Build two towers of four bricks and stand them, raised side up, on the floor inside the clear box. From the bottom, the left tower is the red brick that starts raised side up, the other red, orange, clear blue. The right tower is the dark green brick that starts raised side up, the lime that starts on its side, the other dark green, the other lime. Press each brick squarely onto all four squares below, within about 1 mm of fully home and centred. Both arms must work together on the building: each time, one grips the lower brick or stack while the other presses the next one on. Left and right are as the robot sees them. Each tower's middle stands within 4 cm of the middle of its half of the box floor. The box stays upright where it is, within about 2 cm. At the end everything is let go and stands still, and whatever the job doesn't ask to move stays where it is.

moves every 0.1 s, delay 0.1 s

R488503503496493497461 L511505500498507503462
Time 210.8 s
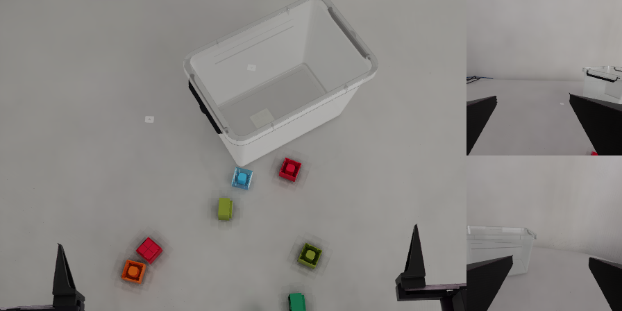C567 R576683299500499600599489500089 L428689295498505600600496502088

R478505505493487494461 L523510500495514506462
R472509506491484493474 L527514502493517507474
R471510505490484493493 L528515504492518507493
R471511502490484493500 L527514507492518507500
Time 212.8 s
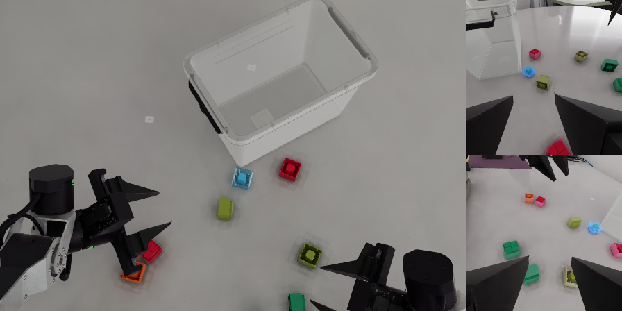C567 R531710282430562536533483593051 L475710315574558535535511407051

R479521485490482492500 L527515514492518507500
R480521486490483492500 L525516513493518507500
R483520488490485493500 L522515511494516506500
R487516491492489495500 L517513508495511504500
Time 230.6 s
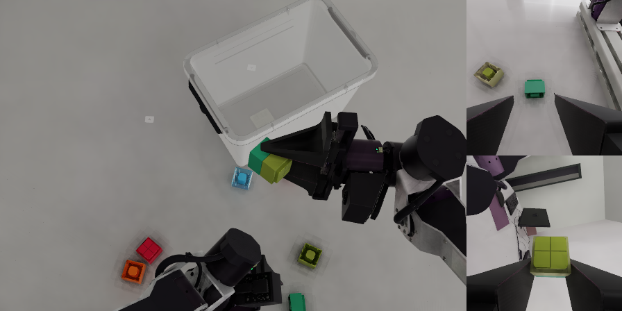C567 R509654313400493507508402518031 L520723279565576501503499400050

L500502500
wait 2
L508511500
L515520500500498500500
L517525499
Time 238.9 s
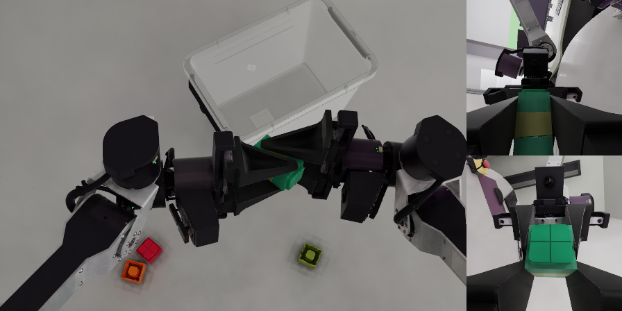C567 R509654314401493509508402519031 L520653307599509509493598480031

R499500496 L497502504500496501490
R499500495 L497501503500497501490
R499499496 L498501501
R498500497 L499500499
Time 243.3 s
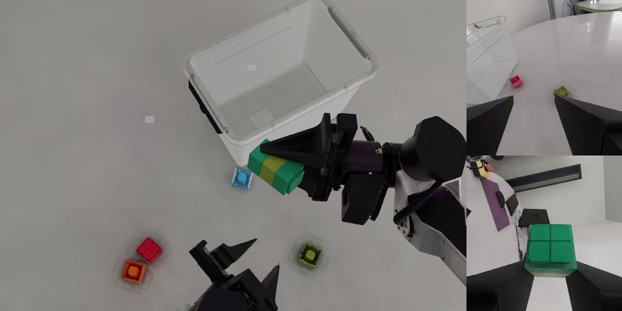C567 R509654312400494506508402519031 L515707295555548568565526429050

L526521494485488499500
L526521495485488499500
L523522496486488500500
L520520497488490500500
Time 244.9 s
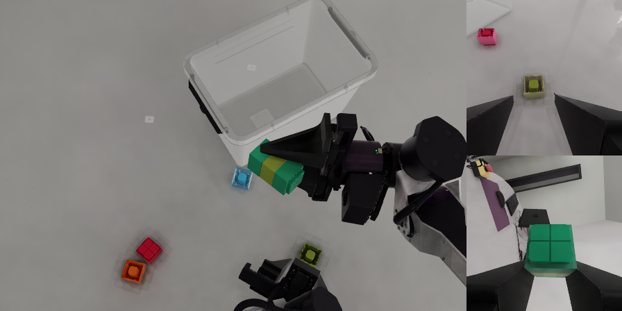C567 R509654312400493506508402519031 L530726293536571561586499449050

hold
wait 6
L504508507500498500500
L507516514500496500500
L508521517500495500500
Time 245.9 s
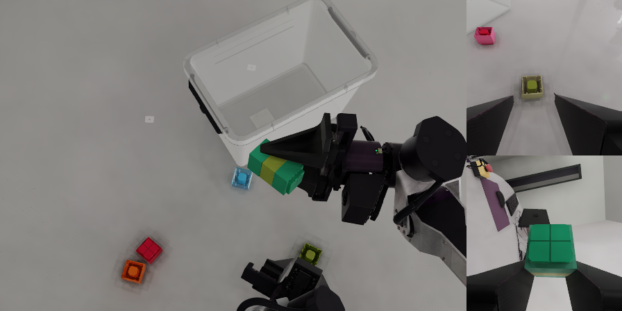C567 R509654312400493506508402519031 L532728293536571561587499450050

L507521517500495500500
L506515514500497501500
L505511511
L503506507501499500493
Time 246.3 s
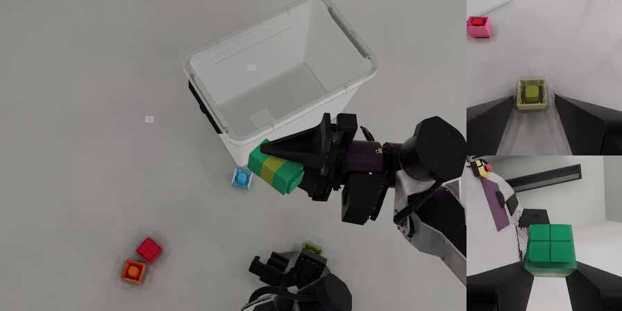C567 R509654312400493506508402519031 L534734298533572562589499454050

L501503505501500500493
L500501503501500500460
L500499503501500500460
L501499502500500499470
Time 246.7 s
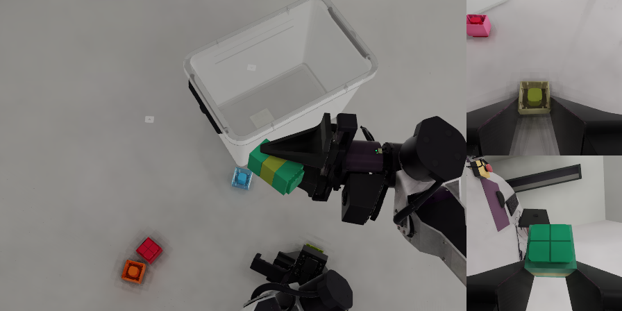C567 R509654312400493506508402519031 L535736300532572562589499454031

L501499502500500499470
L500499502501500500470
L498480499499500499490
L496461497497499497490
L494449497493498491490
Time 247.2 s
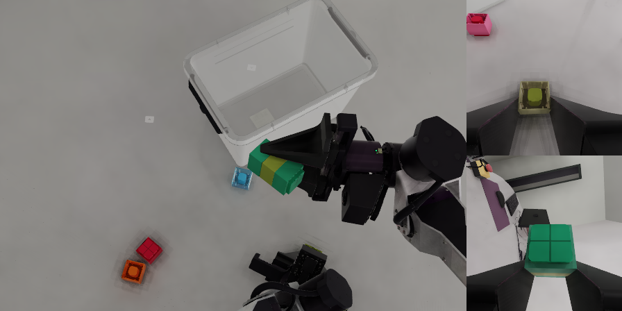C567 R509654312400493506508402519031 L534734299532573560589499454031

L493448498489498486490
L487455499487497486490
L484460500486496487490
L483462499486497487490
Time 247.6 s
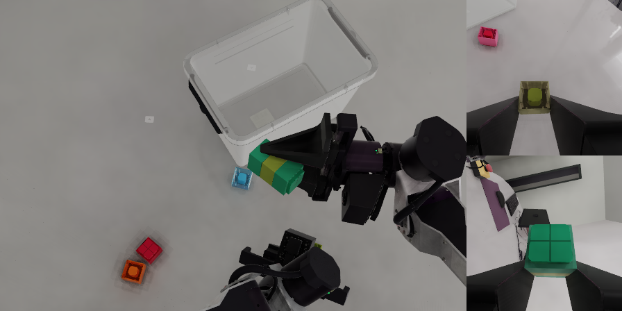C567 R509654312400493506508402519031 L531717297543576549588477459031

L482462499486497487490
L480463499487496487490
L480464500487496487490
L480464499486497487490
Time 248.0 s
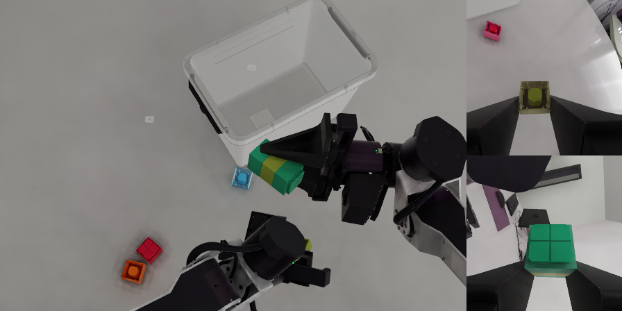C567 R509654312400493506508402519031 L526705295555576534583454469031

L480464499486496487490
L482463500487496487490
L484462499487497487490
L486462499486497487490
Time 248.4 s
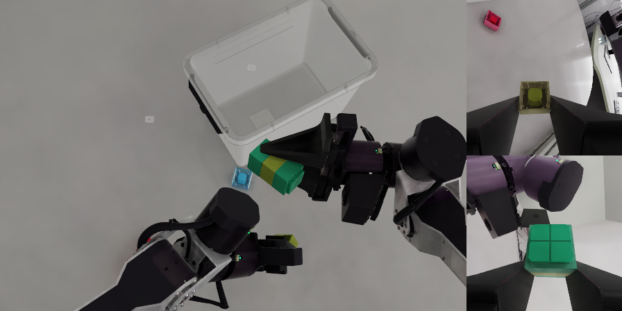C567 R509654312400493506508402519031 L519693292567572520575435484031

L487461500487496487490
L489461500487496487490
L490461499487496487490
L492461499487497487490
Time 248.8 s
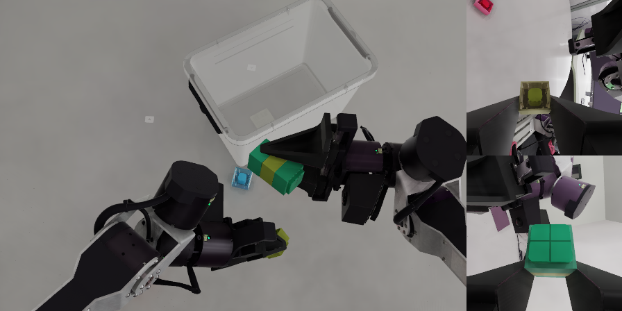C567 R509654312400493506508402519031 L515680291578562509562421502031

L494461498487497487490
L496461498487497487490
L497461498487497488490
L498461498487497488490
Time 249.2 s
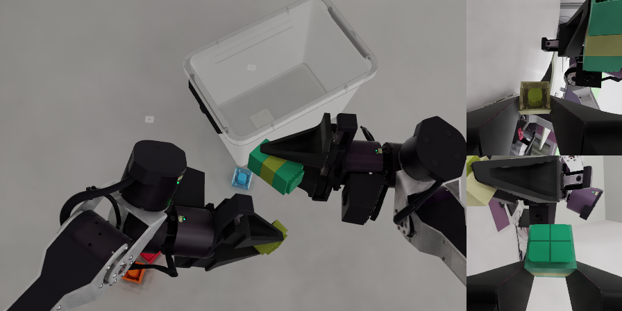C567 R509654312400493506508402519031 L514668289587549501548415519031

L500461499487497487490
L509467502490497488490
L518473505492498490490
L514486503496500495490
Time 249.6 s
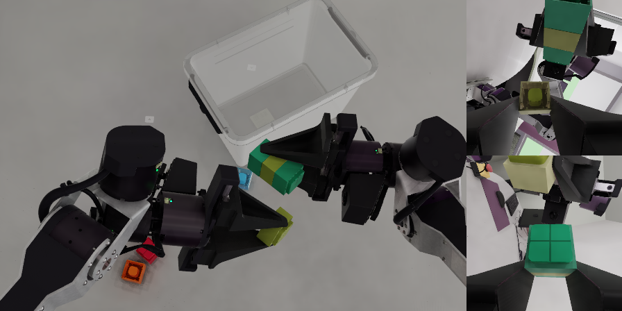C567 R509654312400493506508402519031 L516652289595532498531414540031

L507497501
hold
hold
hold
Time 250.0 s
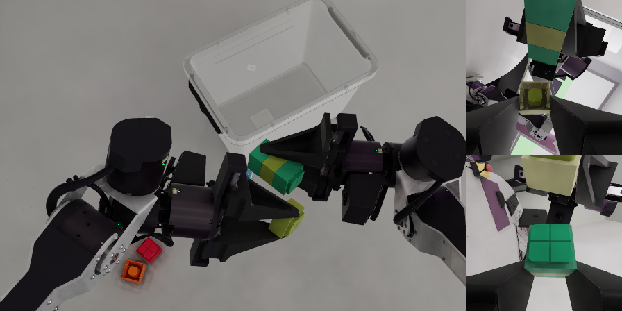C567 R509654312400493506508402519031 L518650290595530497528414542031

L505501506
L510503514
L512506518500501500490
L511506518
L509507514
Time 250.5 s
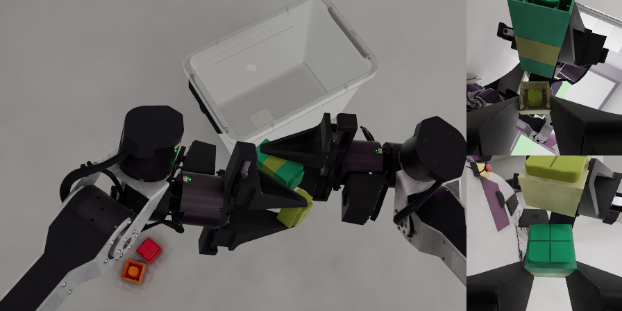C567 R509654312400493506508402519031 L521651294595530496529414542031

L508507510
L503510503
L499512499
L497510498
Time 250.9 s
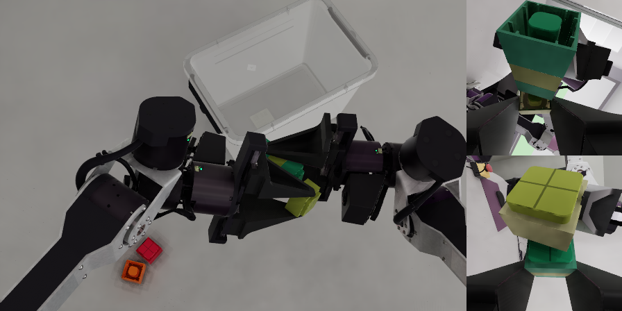C567 R509654312400494506508402519031 L524654297596529495528413541031

L498507499504499495490
L499508501507499491490
L500508501509499490490
L501506502509499491490
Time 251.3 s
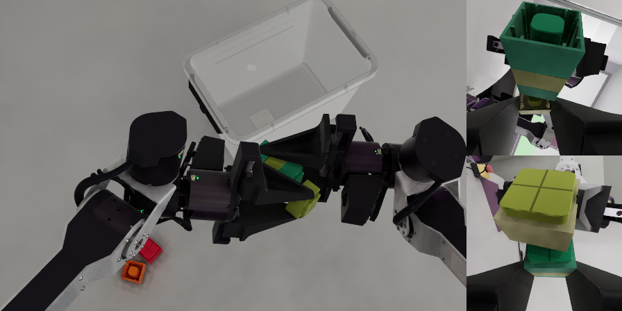C567 R509654312400494506507402519031 L524654297598520498519407532031

L503501504509498491490
L504497506510498490490
L502498505506498494490
L501502502
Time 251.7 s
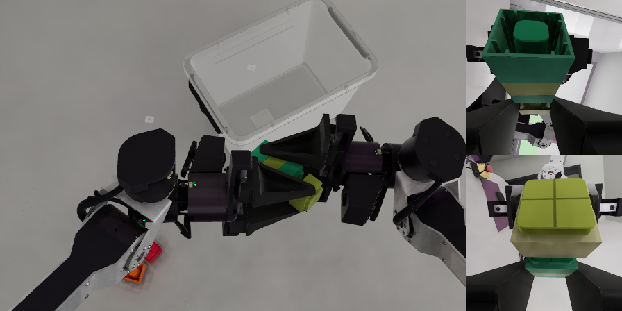C567 R509654312400494506508402519031 L525653299600508502507402519031

hold
hold
hold
L499500502
L498500504499500500490
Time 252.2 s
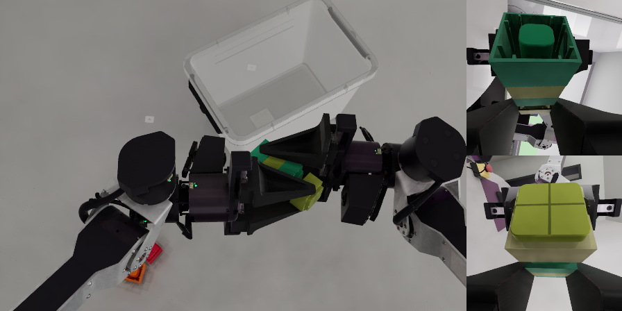C567 R509654312400494506508402519031 L525653299600507502506402519031

L497501507
L497502508499499501490
L496503510
L496503509
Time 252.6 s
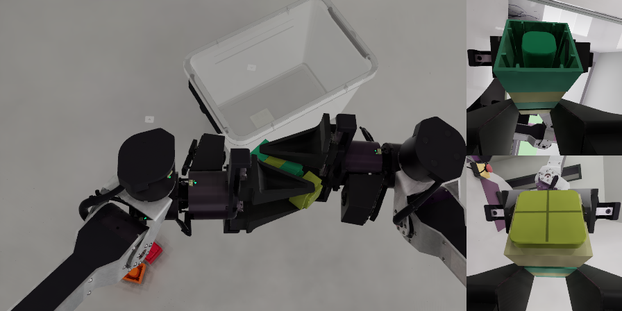C567 R509654312400494506508402519031 L525654300600507502507402520031

L495503507499498501490
L495503506
L493502506
L493501506
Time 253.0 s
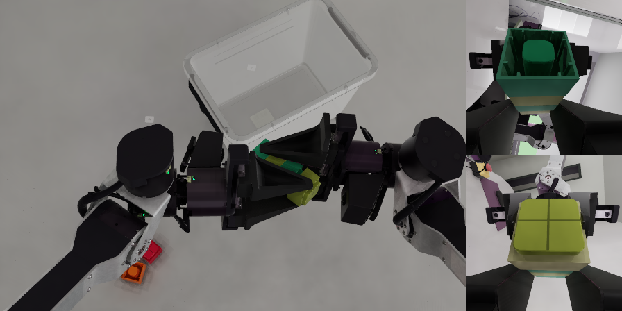C567 R509654312400493507508402519031 L524654301600507501507402520031

L492502507499497501490
L491502509499496501490
L490503514499496501490
L491505518499496501490
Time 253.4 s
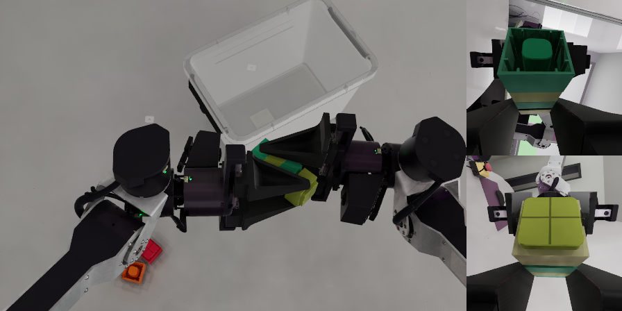C567 R509654312400493507508402519031 L523653301600507502507402520031

L494505518499496501490
L495506520499495501490
R500500498 L494506519499495501490
R499500497 L492506519499494501490
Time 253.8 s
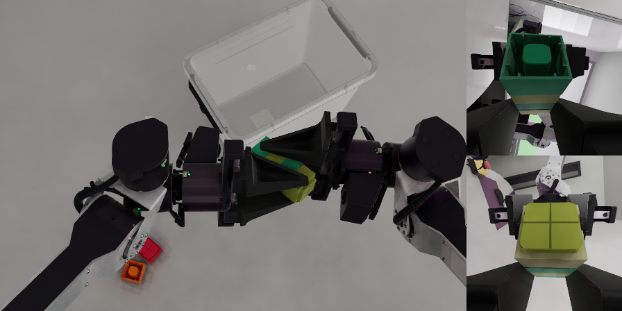C567 R509654313401493509508402519031 L523653302600507500507402520031

R499500496 L494504513499495501490
R499500496 L496503508500496501490
R499500496 L497502505500496501490
R499500496 L497502504500496501490
R499500497 L498501502
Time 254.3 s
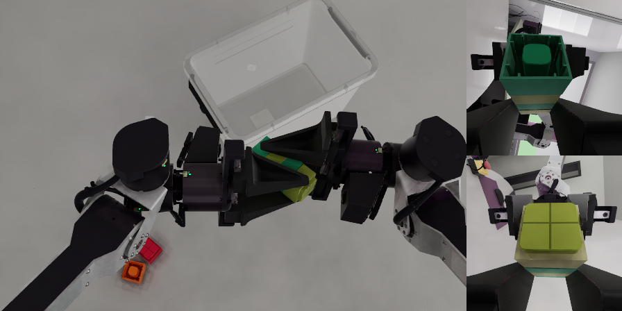C567 R509654313401493508508402519031 L523653302600507501507402520031

R499500498 L499501500500498500490
L500500498
L501500496500500500490
L501500496
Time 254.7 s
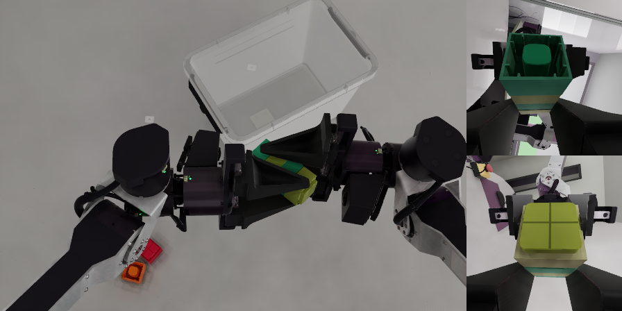C567 R509654312400494506508402519031 L523654301600507502507402520031

hold
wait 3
R500500501500501500515
R500500501500501500515
R500500501499500500513
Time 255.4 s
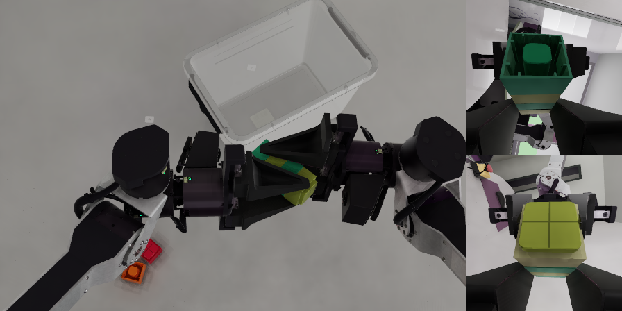C567 R509654312400494507508402519037 L523654301600507502507402520031

hold
hold
hold
hold
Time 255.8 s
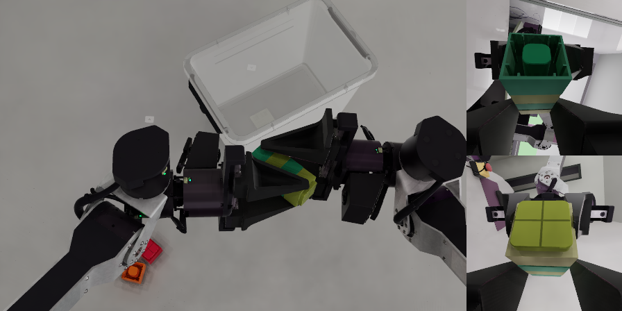C567 R509654312400493507508402518045 L523654301600507502507402520031

R515502498498501501500
R530503496496501502500
R534504496496502501500
R529505496491505503500
R524504493485506506500
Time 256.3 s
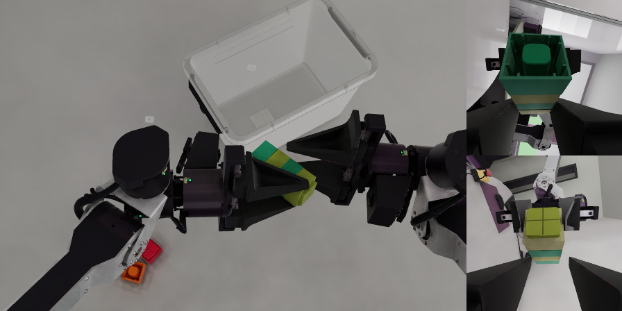C567 R518654311401492508510404525045 L523654301600507502507402520031

R520504492484506507500
R516504492484507507500
R513504492483507507500
R512503490483506508500
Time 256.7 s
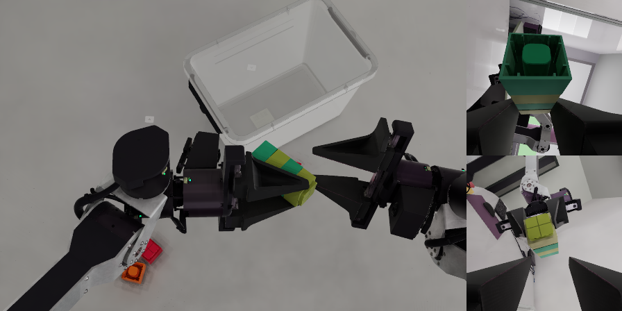C567 R525655309403486518521414546045 L523654301600507502507402520031

R511503490483506508500 L500492500504497495490
R509503489483506507500 L500484501508494490490
R508503488484505508500 L500489499510493487490
R507502486485504510500 L500500498509493487490
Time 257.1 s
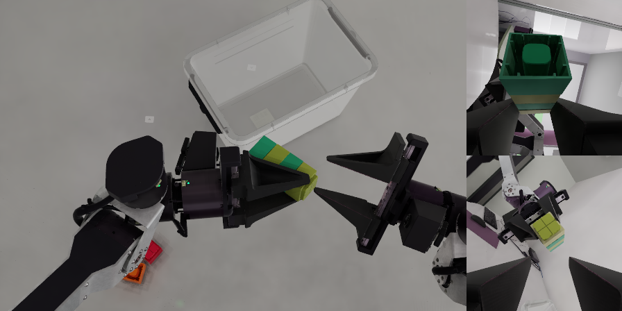C567 R528656307405483528531428562045 L523651301600501507500401516031

R506504486485504512500 L501514498508493488490
R505504486485503512500 L501522499508493488490
R504505485485503512500 L501520500504496494490
R502504485485503512500 L502516501
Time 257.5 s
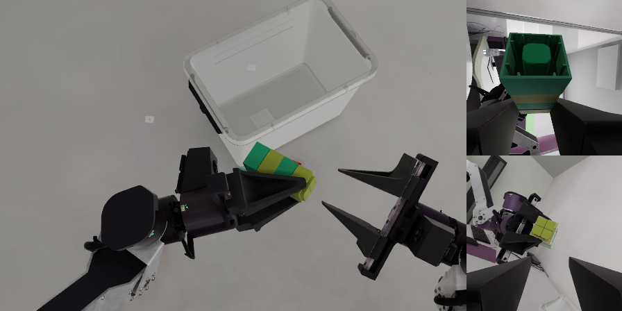C567 R531656303411476539546453576045 L523652301597480516480402499031

R501504484486502512500 L501505501
R500503485487501511500
R499503488491501507500
R496501492495501505500
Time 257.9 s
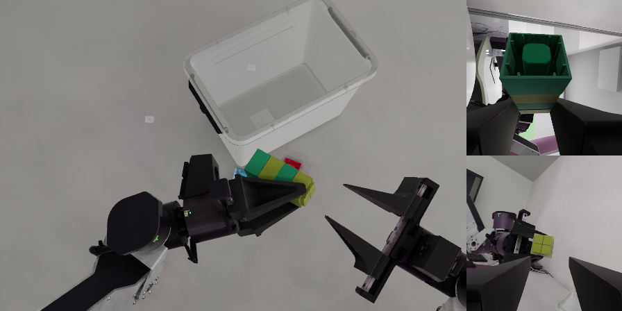C567 R532657298416471547554475581045 L524655301597480516480402500031

R494499496496500504500
R491500497495500504500
R491499498494500504500
R492498496495499504500
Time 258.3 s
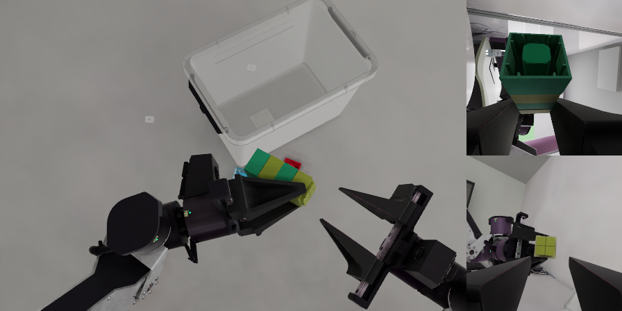C567 R530657298419470550556483581045 L524654301597480517480402500031

R495499497498499502500
R498500498
hold
hold
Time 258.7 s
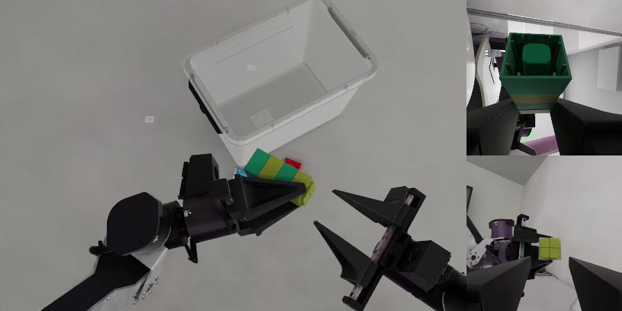C567 R528656297419470551556488582045 L523654301597480517480402500031

hold
R493498504
R487494508
R486494508
R487498509
R489500509
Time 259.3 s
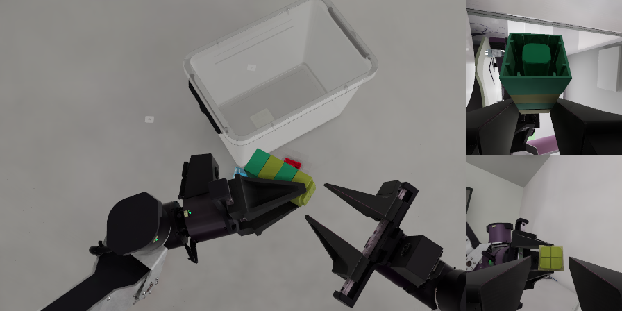C567 R525654298420468550556487582045 L523654301597480517480402500031

R490501508
R491501507
R493502506
R493502506
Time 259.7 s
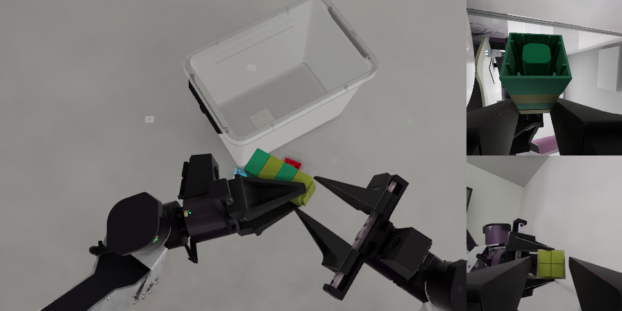C567 R522652300420468550556488582045 L523654301597480517480402500031

R493502507
R492502507
R494503506
R496504504499500499460
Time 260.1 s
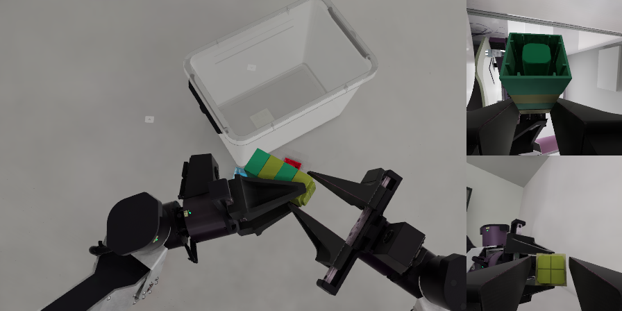C567 R520651301420468550556488582045 L523654301597480517480402500031

R498504503499500499460
R498504502499500499468
R498504502499500500470
R498504502499500499470
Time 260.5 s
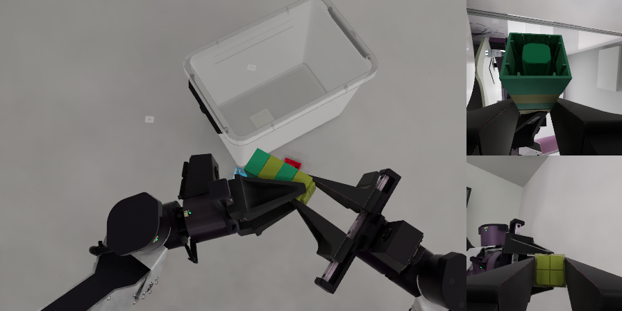C567 R520651302420468551556488582031 L523654301597480517480402500031

R497505502498500499470
R498504502
R498504502
R498504502
R498504501
R498504502
R498504502
R498504502
R498504502
R498504502
R498504502
R498504501
R498504501
R499503501
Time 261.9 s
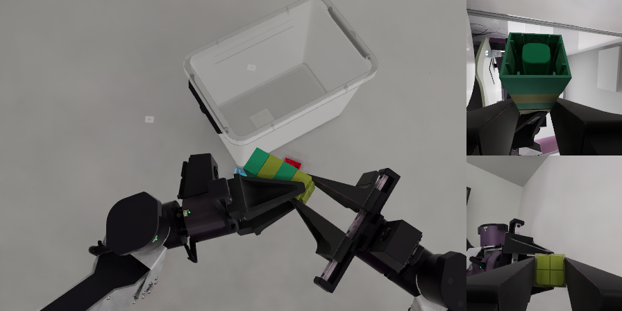C567 R520651302420468551557488581031 L523654301596480517480402500031

R499503500
R499503501 L500500499500500500514
R499503501 L501500499500500500514
R499503500 L501500499500500500512
hold
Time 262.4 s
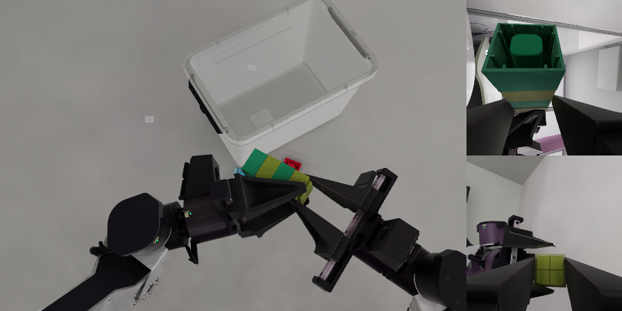C567 R519653302420470551556489582031 L524654300597480516480402500043

R501498499 L499500502
R501498499 L498500502
L499500502
R501498499 L485505500501500502507
R501498499 L470510499502500504507
L463511499502499504500
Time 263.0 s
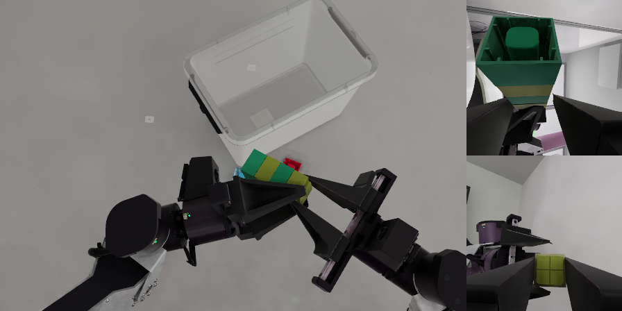C567 R519653302419470551556489582031 L522655299597481515481402498048

R503501514496504499490 L465515500505498508500
R505503530490509497490 L468518499509499513500
R505501528492508497490 L477512501506499510500
R506499529492508497490 L478511501506499510500
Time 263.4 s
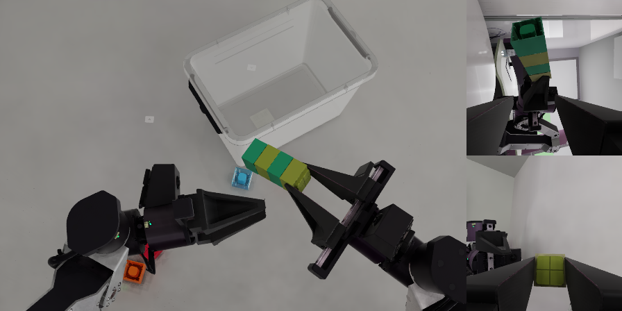C567 R519655308422477558560494579031 L510662298599492514494401490050

R508501535490510497490 L477518500509499513500
R507500529492509498490 L480513501506499510500
R506500529492509498490 L480513500506499510500
R506502534489510496490 L478519500508499513500
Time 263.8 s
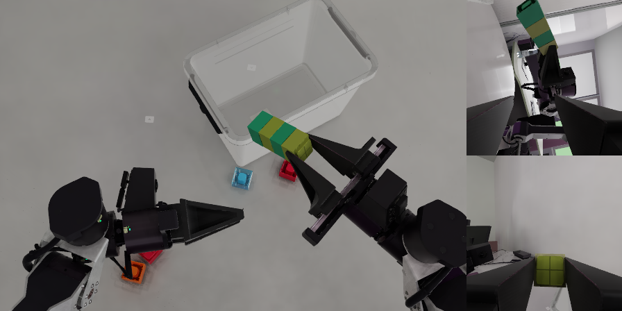C567 R521656319428488568569500573031 L503668297599507513509403479050

R505500529491508497490 L482515501505499509500
R506499530492508498490 L482513502506499509500
R508501535490510497490 L480519501509500513500
R507501530491508497490 L483515501505499510500
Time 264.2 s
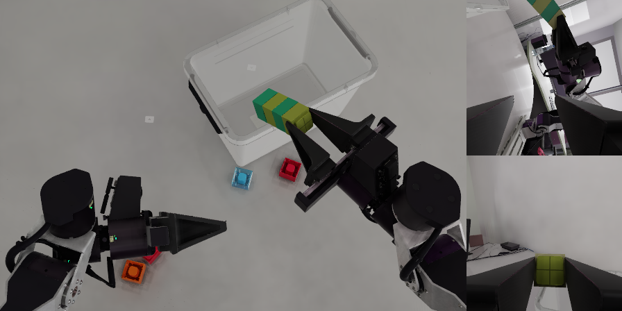C567 R522657330436502577576506564031 L496676297597521514525408469050

R506500530491508497490 L483514502505499510500
R507501535490511497490 L480520502509499513500
R506500530492509498490 L483516503505498510500
R505501531491508498490 L483515502505498510500
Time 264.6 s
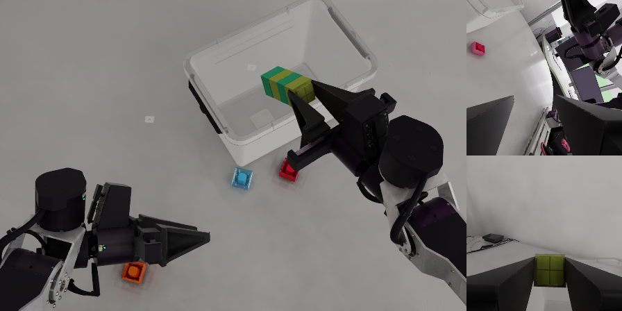C567 R523659342446516582584509554031 L490683296592535517539417460050

R507503535489510497490 L480520502508499513500
R506501530492508498490 L483516501506499510500
R506500531491508498490 L483517501506499510500
R508502536489511497490 L479521501508499513500
